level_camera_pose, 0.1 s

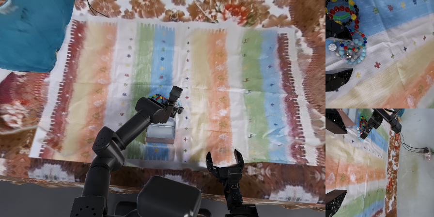R 286 1159 294, -6 30 95, 100 -3 8, 82. L 92 1313 560, 25 83 49, 89 0 -46, 29. Camera 1357, 2 92 38, 100 -2 0
R571790324494530595600497508082 L523828390525583549589500454029

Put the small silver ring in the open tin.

L523830390525583549589500454029
